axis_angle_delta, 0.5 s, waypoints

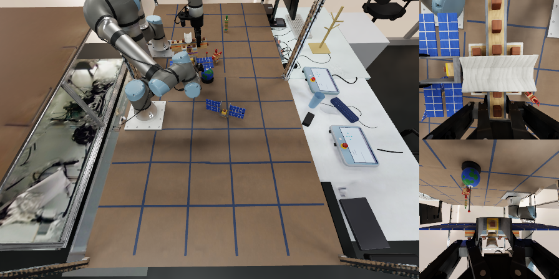R 323 -219 294, -9 96 -27, -99 -10 -3, 63. L 363 -57 316, 0 1 -100, -11 99 1, 32. Camera 434 -1131 991, -1 49 -87, 100 -1 -1

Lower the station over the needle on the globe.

right position: -0.1 0.6 -0.1; rotation: 1.00 -0.07 0.00 0.8; gripper: 2.3
left position: 0.0 0.0 0.0; gripper: 0.0
